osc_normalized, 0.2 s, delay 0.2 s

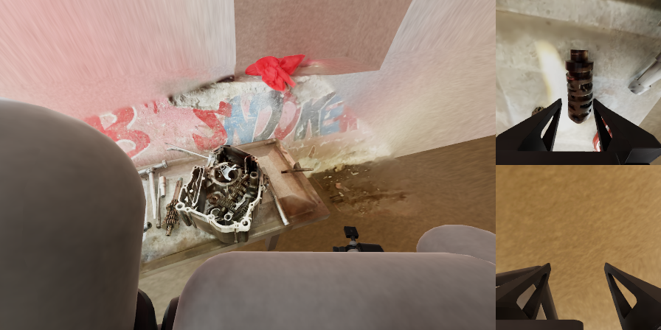R 290 -358 -269, 24 -20 -95, -14 -98 17, 89. L 271 584 31, 2 -5 -100, -89 -45 1, 52. Base. Camera 65 60 516, 69 0 -72, 0 -100 0

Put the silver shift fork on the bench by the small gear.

[0.000, 0.000, 0.000, 0.000, 0.000, 0.000, -0.98, 0.006, -0.004, 0.003, -0.002, -0.003, -0.002, -0.20, 0.000, 0.000, 0.000]
